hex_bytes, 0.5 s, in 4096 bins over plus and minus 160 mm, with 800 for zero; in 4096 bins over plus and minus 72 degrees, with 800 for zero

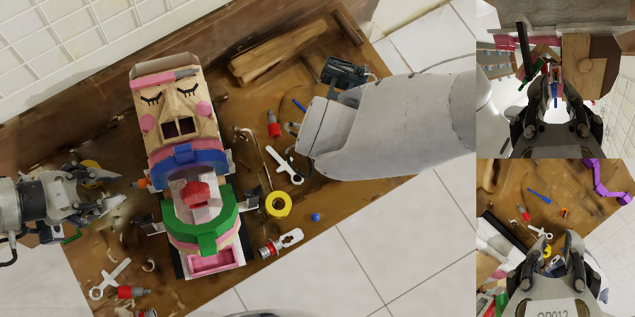R 146 997 295, 7 96 27, 94 2 -33, 32. L -179 925 201, 88 42 24, -25 -1 97, 27. Camera 1114, 0 97 26, 100 0 0

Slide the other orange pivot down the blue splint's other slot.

85188C9757BA7C68D9BE87FF7F47FB800802801C82
